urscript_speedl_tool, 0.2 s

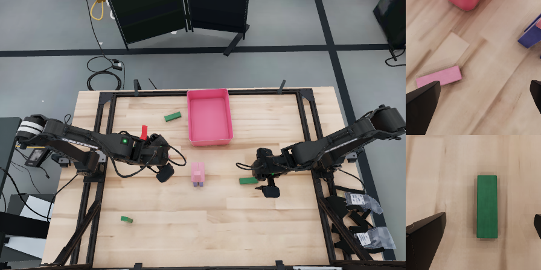R 195 984 274, -47 88 -3, -6 0 100, 79. L -156 919 327, 37 89 27, 62 -2 -79, 79. Camera 1036, -1 91 42, 100 1 0

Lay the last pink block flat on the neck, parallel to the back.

speedl(in_tool([0.000, 0.000, 0.000, 0.00, 0.00, 0.00]), a=5) # right
rq_move(0) # right
speedl(in_tool([-0.090, -0.161, 0.089, 0.47, 0.04, -0.77]), a=5) # left
rq_move(0) # left
